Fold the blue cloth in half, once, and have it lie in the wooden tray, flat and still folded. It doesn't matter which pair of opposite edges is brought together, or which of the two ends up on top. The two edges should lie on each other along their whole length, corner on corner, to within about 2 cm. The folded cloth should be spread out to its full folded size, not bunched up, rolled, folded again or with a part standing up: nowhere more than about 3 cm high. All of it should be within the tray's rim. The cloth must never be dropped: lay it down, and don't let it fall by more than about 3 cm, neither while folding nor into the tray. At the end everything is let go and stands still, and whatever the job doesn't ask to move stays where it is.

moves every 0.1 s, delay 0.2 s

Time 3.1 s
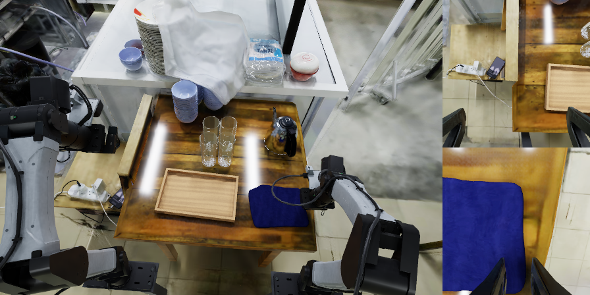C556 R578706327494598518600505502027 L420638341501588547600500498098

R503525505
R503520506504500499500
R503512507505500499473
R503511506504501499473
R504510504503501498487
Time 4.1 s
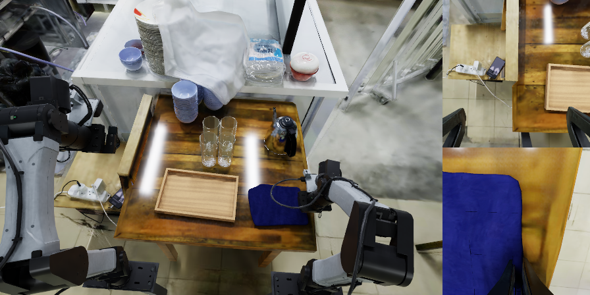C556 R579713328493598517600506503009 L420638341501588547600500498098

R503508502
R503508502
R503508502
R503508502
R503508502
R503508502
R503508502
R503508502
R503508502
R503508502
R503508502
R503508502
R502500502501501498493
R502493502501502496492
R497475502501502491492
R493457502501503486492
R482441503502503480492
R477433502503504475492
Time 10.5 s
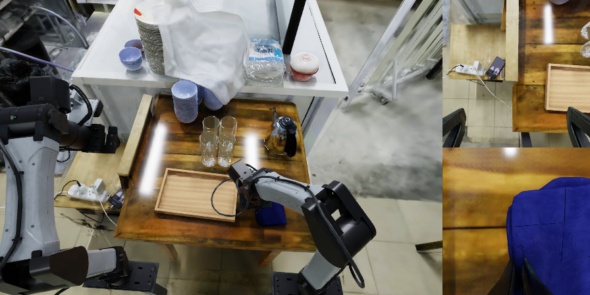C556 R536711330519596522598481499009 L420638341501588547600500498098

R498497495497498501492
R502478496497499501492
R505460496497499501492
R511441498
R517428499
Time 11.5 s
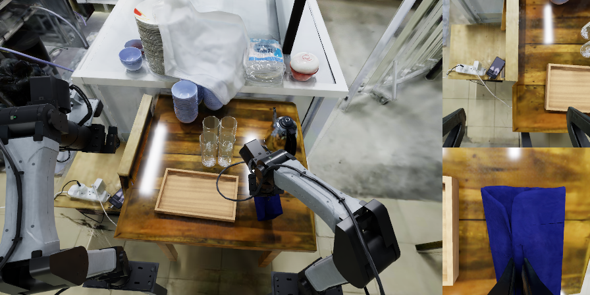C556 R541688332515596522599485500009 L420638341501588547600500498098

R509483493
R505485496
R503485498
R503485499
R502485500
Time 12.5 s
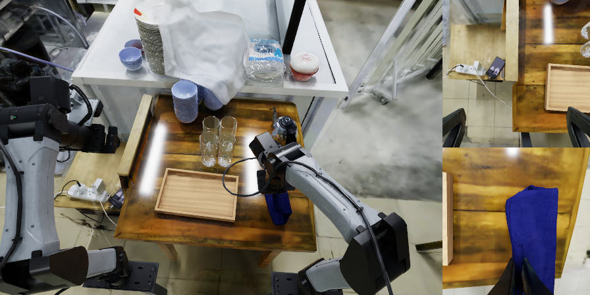C556 R545681330515597520599484502009 L420638341501588547600500498098

hold
hold
R494499503500497499492
R488498504500493499493
R471496508500482499493
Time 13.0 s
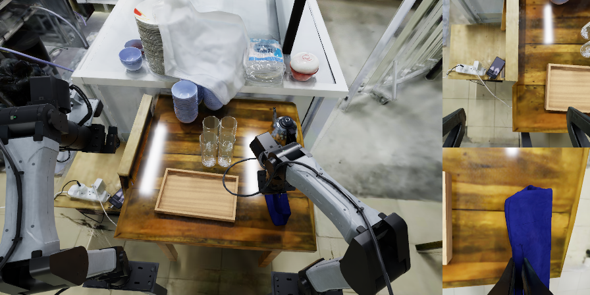C556 R545680330516597520599484502009 L420638341501588547600500498098

R457498509499473499493
R445502511498464498493
R441504511498460499493
R441505511498457499493
R440505512498455500493
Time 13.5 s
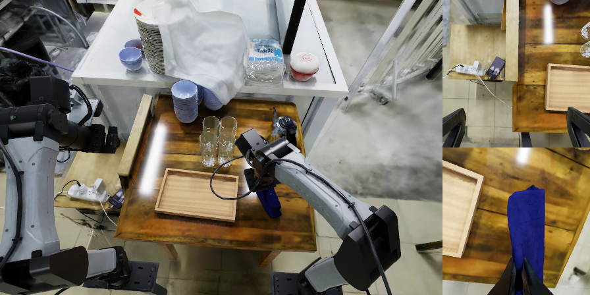C556 R534677333511596525594482528009 L420638341501588547600500498098

R439506513498454501493
R437507513498453501493
R434509512498452502493
R432512511498452502493
R430517511498455502493
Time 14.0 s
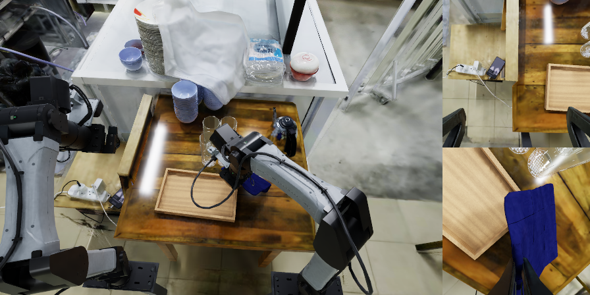C556 R513677338499597526567481572009 L420638341501588547600500498098

R428522511498458503493
R438532505498467503493
R449541499497475503493
R466547486495484503493
R476550479493489504493
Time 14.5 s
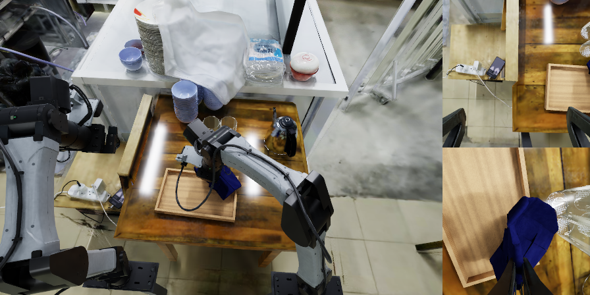C556 R492683344488597522526482595009 L420638341501588547600500498098

R482554470490493504493
R483562460486494503493
R481571454482494502493
R481579448478494502493
R486582449476495500492
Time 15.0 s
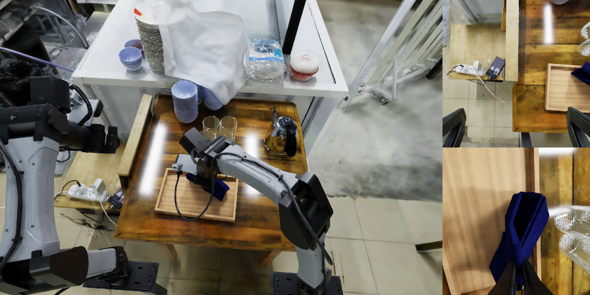C556 R487688342483595525517478596009 L420638341501588547600500498098

R493584453476497498492
R503574464479499494492
R504545476486500496492
R506544476487500495492
R507544477487499494492
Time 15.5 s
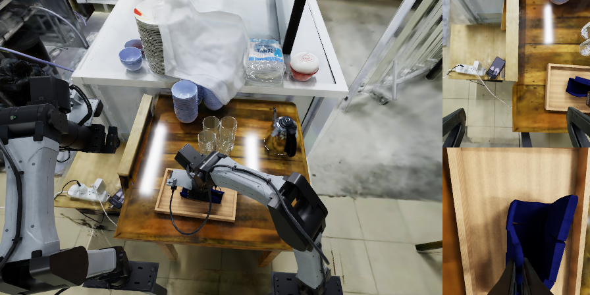C556 R481699333477596514513488598009 L420638341501588547600500498098

R507544476487499494492
R507544476487499494492
R508544477487499494492
R508544477487499493492
R508544477487499493492
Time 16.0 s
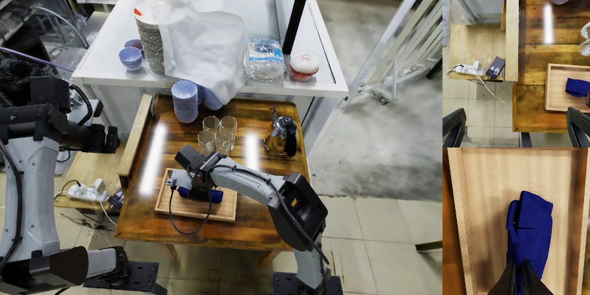C556 R481699333476596514514489598009 L420638341501588547600500498098

R509544477487499493492
R509544477487499493492
R509544477487499493492
R509544477488499493492
R500500500500500500492
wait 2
R499504496
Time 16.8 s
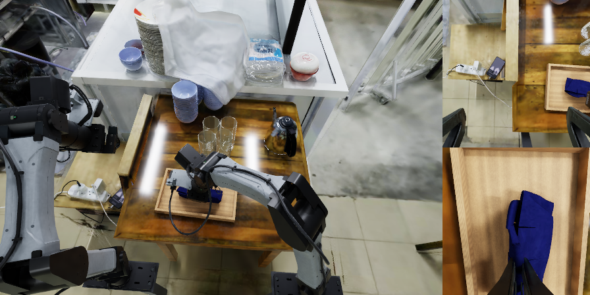C556 R480698333475596514513489599009 L420638341501588547600500498098

R500504496
R500504496
R500499495498501496492
R501495494498502492492
R500490490499502492492
R498492484498501493492
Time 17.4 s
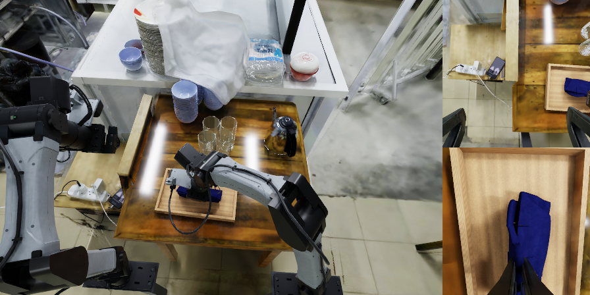C556 R481697334476596515514488598009 L420638341501588547600500498098

R499497476497501494492
R498496473498501496492
R496494471
R495491469
R497491471
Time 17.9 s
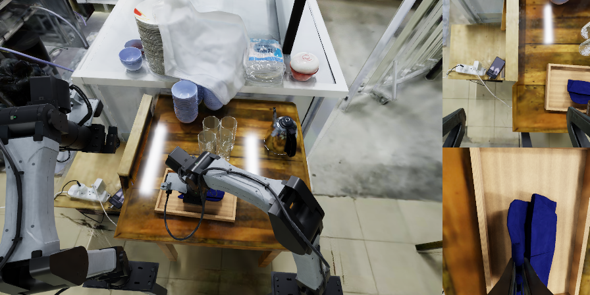C556 R480694327484598514513488598009 L420638341501588547600500498098

R498492476
R500495485499503502492
R501497492
R501498496
R500497496
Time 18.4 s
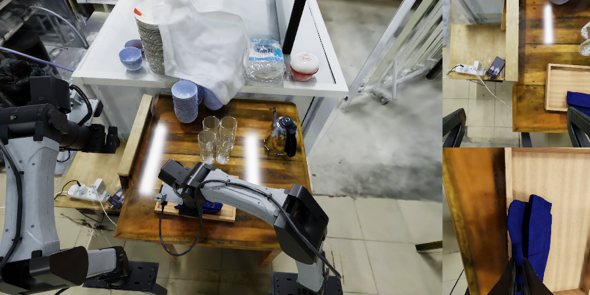C556 R479692319484598513513489599009 L420638341501588547600500498098

R500497496
R500497496
R500497497
R499498498
R499499499
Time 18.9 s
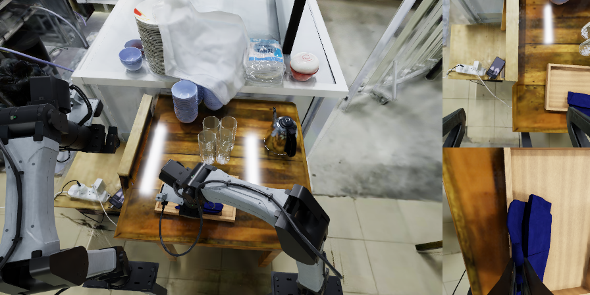C556 R479692318484598513514489598009 L420638341501588547600500498098

hold
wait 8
R499495502500498501492
R499490504500497502492
R499485510499496504492
R499481516498495505492
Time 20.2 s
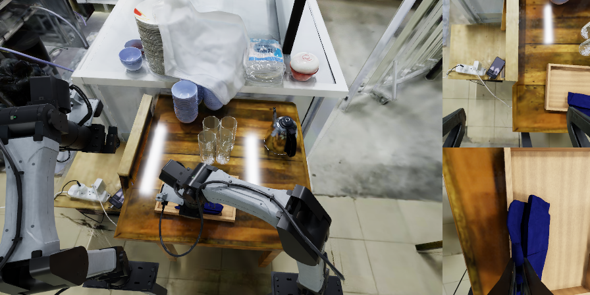C556 R479692318483598514514489598009 L420638341501588547600500498098

R499480524497495506492
R500483529496495505492
R501492529495494503492
R501502527493494501492
R502512522493494499492
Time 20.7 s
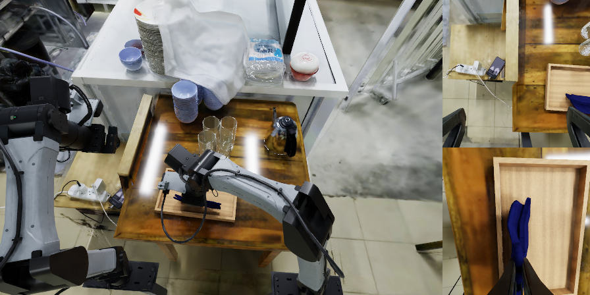C556 R479684325475596512511490599009 L420638341501588547600500498098

R503515518493495497492
R502512510494496498492
R500509505495497498492
R501509502496498498492
R500509502497499498492
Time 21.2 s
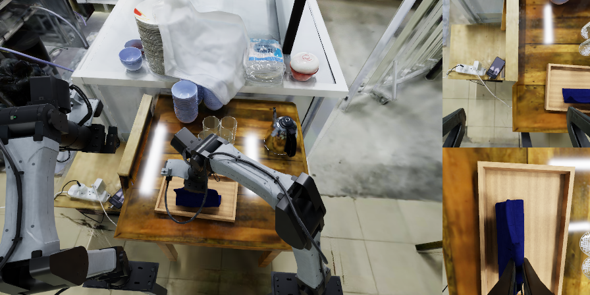C556 R479684333474596507507494600009 L420638341501588547600500498098

R500510503497499498492
R500510503497499498492
R501509503497499499492
R501506502
R501501501
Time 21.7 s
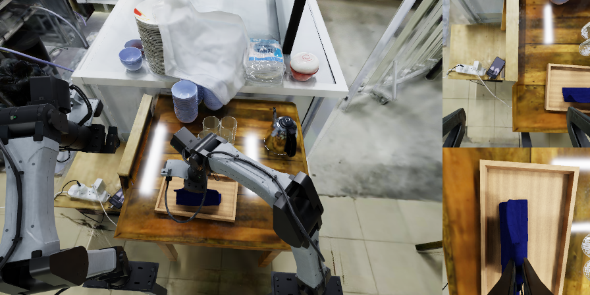C556 R479685333475597505506496600009 L420638341501588547600500498098

hold
hold
hold
hold
R500494499
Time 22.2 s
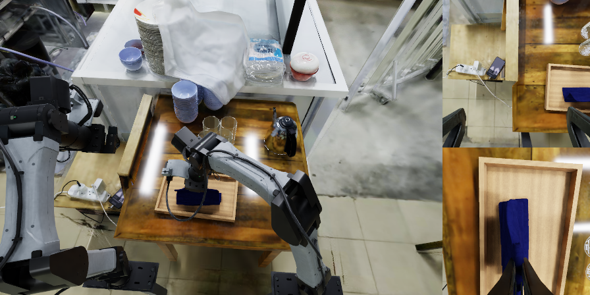C556 R479686333475597504505498600009 L420638341501588547600500498098

R501488498500500498492
R502479499
R503474499
R505476505
R506480510499500496492
R508490519499500496492
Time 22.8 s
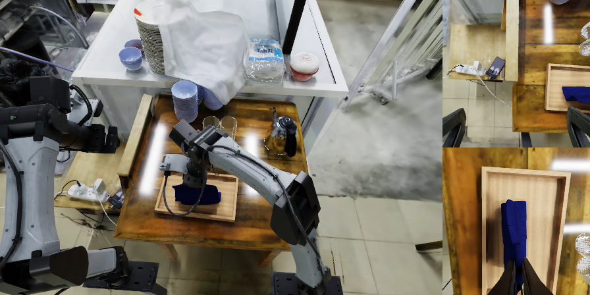C556 R478678334473596505505497600009 L420638341501588547600500498098

R510499523498500496492
R511509524498500495492
R509514524499500496492
R507519521500499497492
R505521520
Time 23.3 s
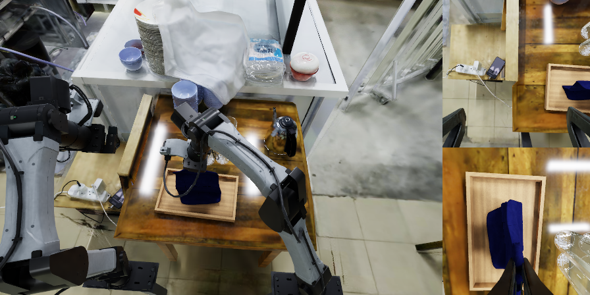C556 R479674344474596506506495600009 L420638341501588547600500498098

R503524517502499498492
R501527516503500499492
R500527511504500500492
R500525508504501499492
R500512507505501500492
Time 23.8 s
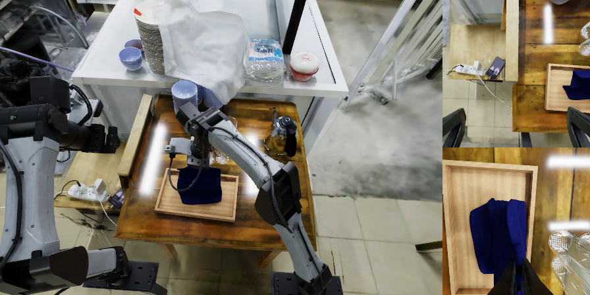C556 R480683350477597505506497600009 L420638341501588547600500498098

R498499508506501502492
R499494506505501502492
R501493503504501501492
R502493502503501500492
R503493501
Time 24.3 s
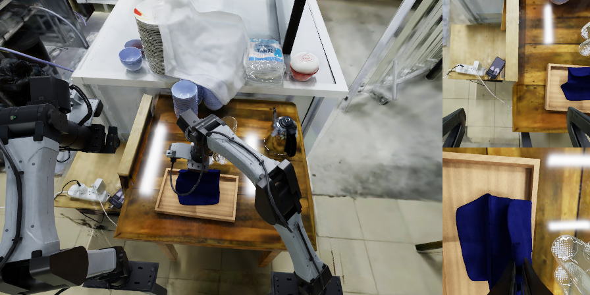C556 R480689352477597506506495600009 L420638341501588547600500498098

R503493501
R502492500
R501492500
R500494500
hold
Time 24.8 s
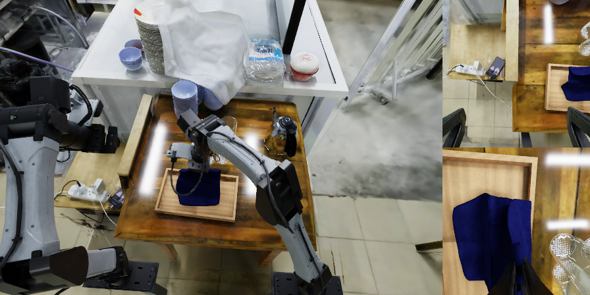C556 R481689352477597508506494600009 L420638341501588547600500498098

hold
R500503499
R500503499
R500502499
R500502499
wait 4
R500497501
R500491502
R500485506498499500492
R499482511
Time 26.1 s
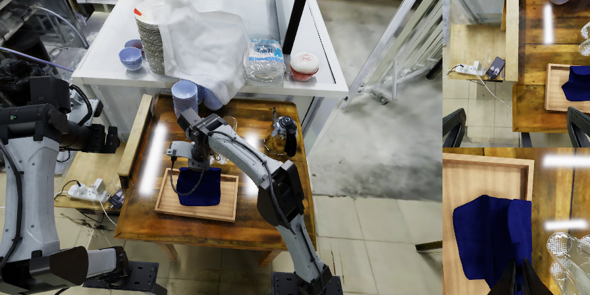C556 R481687352477597509507492600009 L420638341501588547600500498098

R501494515495499499492
R505508513492498497492
R507522505490497496492
R508530496490497496492
R507529488490497496492
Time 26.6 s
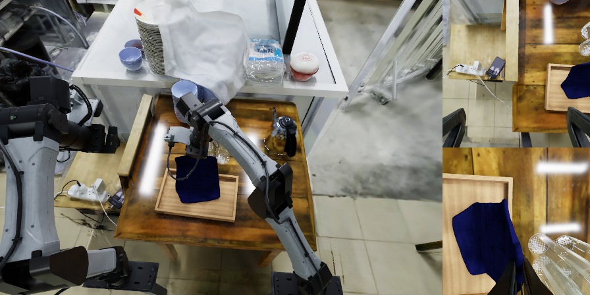C556 R478677360473595512508489599009 L420638341501588547600500498098

R502521488493497498492
R496502492499497503492
R494494491502497505492
R494489489503498505492
R492487490503498506492
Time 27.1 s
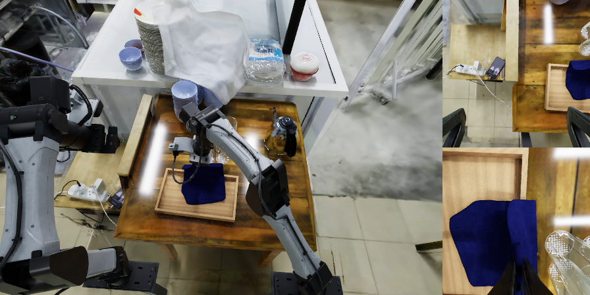C556 R482690356481598500507501600009 L420638341501588547600500498098

R489488494503498506492
R489492496502498505492
R491494498501498504492
R493494498501499503492
R493493497500499503492
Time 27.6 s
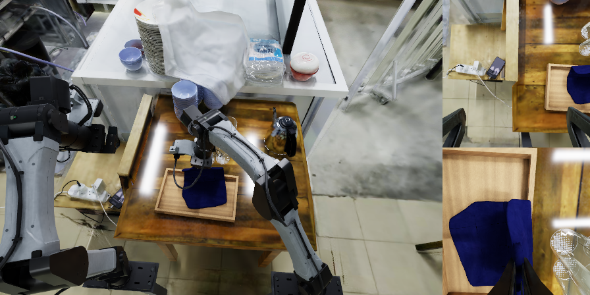C556 R483689354479598501506500600009 L420638341501588547600500498098

R493493497500499503492
R494494497
R495494498
R497494500
R499495501
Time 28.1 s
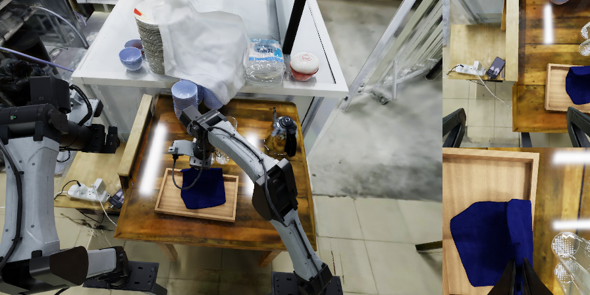C556 R482689353478597501505501600009 L420638341501588547600500498098

R499496501
R500497502
R500498502
R500499502
hold
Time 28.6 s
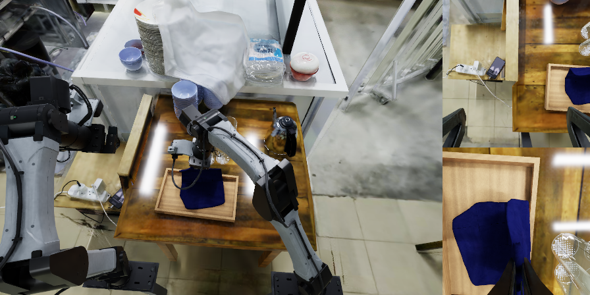C556 R481688352477597501505500600009 L420638341501588547600500498098

hold
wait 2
R500499495501499499492
R500497489502498499492
R502497478506496499492
R504499468509495499492
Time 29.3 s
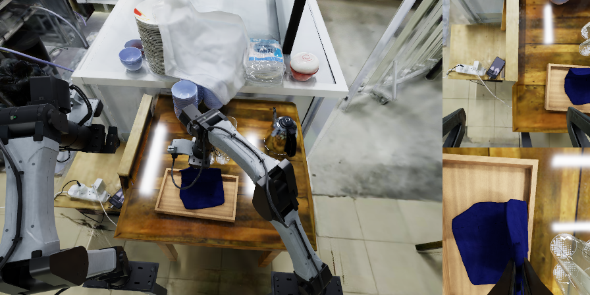C556 R481687353476597502505500600009 L420638341501588547600500498098

R504504466514495498492
R502508472518495499492
R500516480520497499492
R500522485520498499492
R499526490517499499492
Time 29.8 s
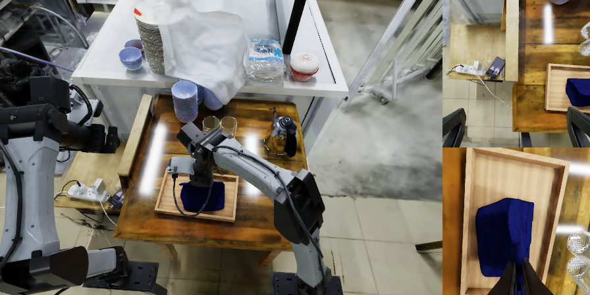C556 R483685337476597510496489599009 L420638341501588547600500498098

R499527492515500500492
R499527495512500499492
R500528495510501499492
R500528496505500499492
R502529495501500499492
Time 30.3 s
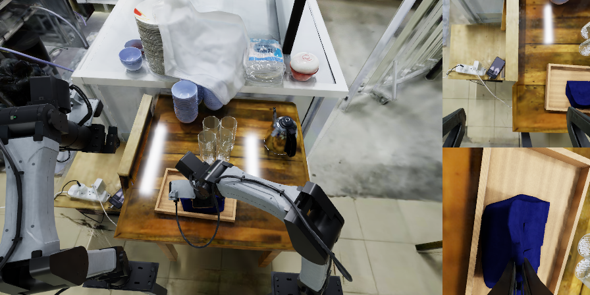C556 R483694328476594524491474596009 L420638341501588547600500498098

R502529497496500498492
R503532496493500498492
R504535495489500497492
R505539494487500495492
R507534496490501495492
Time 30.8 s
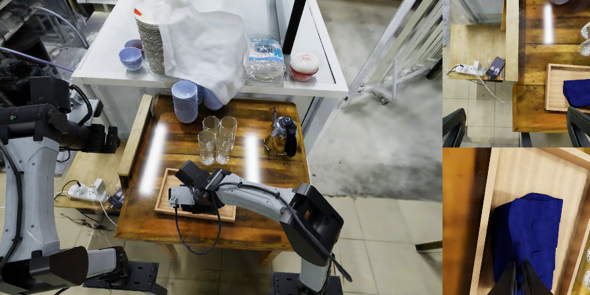C556 R482700326474594523490473596009 L420638341501588547600500498098

R506525498493501495492
R506518499496501496492
R506517499496501496492
R507518499496501496492
R507518499496501495492
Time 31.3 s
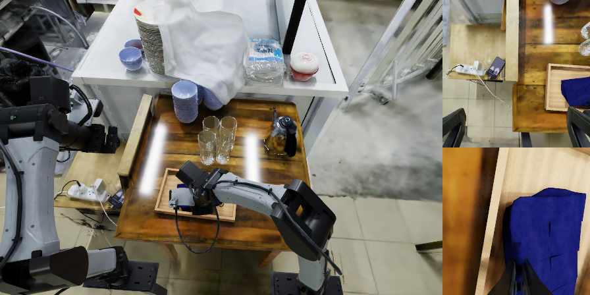C556 R482704325474595517490480597009 L420638341501588547600500498098

R506516499497501496492
R506512499498501496492
R505508499499501497492
R505507499
R505506500
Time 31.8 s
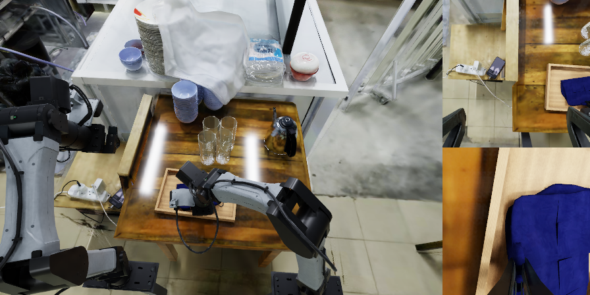C556 R482707325476596514490483598009 L420638341501588547600500498098

R504505500
R504504500
R503503500
R503503500
R502502499
R502502499
R502502499
R502502500
R502502499
R502502499
R502502499
R502501499
R502502499
R502501499
R502501499
R502501499
R502501499
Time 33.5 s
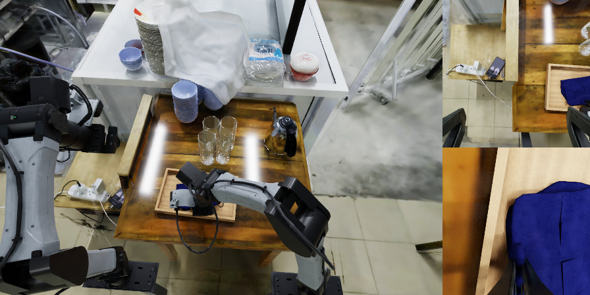C556 R483708325476596514490483598009 L420638341501588547600500498098

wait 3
R502499499500500499514
R502498500500500499506
R501491500500499500506
R495482501
R496466500498499503515
R496450500498500504514
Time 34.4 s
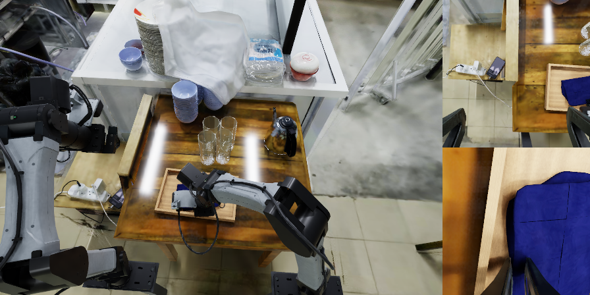C556 R485709325480597515491483598016 L420638341501588547600500498098

R500439501496501506524
R502433501495502509517
R506430499496504512526
R508430495498504514518
R509432492500504515527
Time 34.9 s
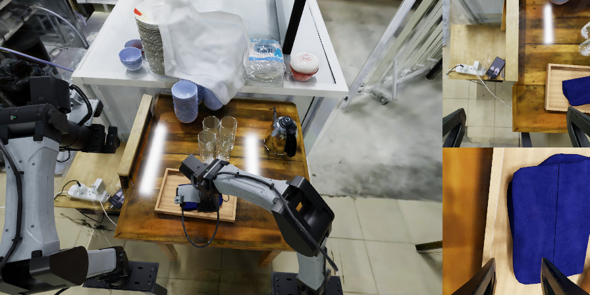C556 R491701325487599508494491599050 L420638341501588547600500498098

R509433491502505517518
R510439490503506518522
R511446489504506517514
R506456490504504515512
R499464493504502514505
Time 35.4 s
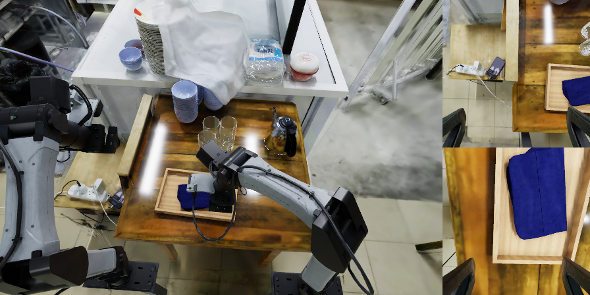C556 R501684323481598509503492600090 L420638341501588547600500498098

R493472496503501513500
R489476499503500512500
R487476500504499512500
R486476501504499512500
R486476501504498512500
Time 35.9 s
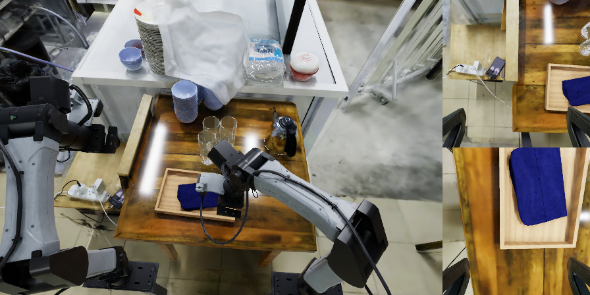C556 R506679320479597509508492599097 L420638341501588547600500498098

R485475501504498512500
R486477502505499511500
R489482504504499508500
R491489504503499505500
R494494503
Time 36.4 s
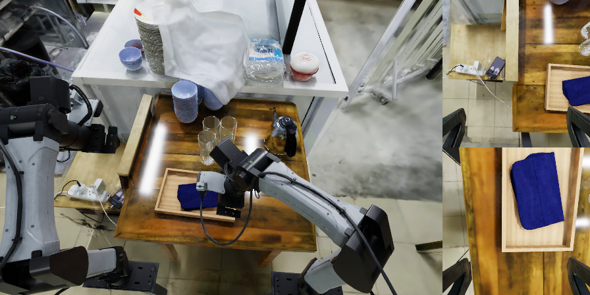C556 R504675320472595511508491599097 L420638341501588547600500498098

R497497503
R499499502
hold
hold
hold
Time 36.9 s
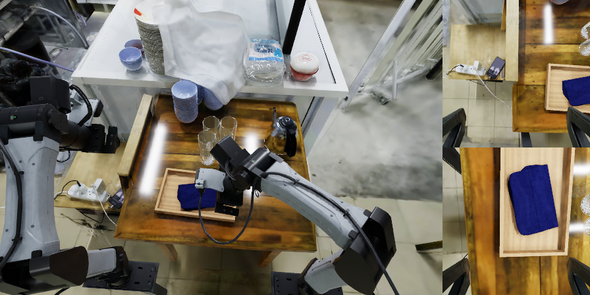C556 R502673320468594513508489599097 L420638341501588547600500498098

hold
hold
hold
hold
hold
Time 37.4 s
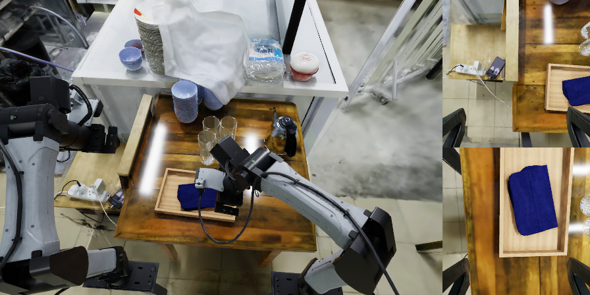C556 R502673321468594513508489599097 L420638341501588547600500498098

hold
hold
hold
hold
hold
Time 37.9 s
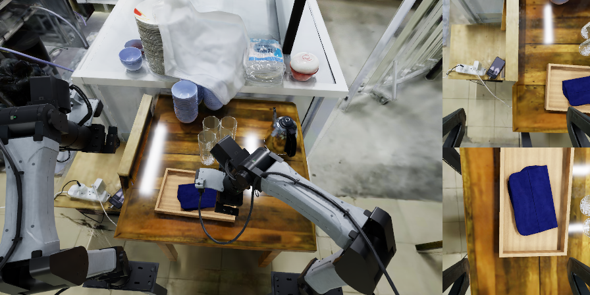C556 R502673321468594513508489599097 L420638341501588547600500498098

hold
hold
hold
hold
hold
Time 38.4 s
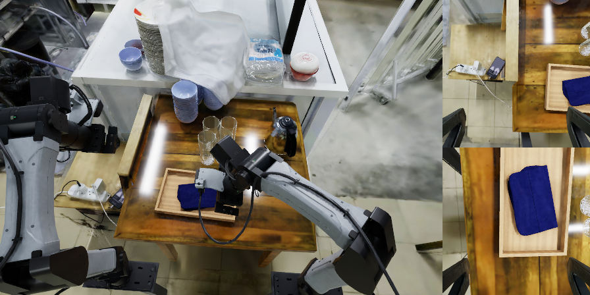C556 R502673321468594513508489599097 L420638341501588547600500498098

done
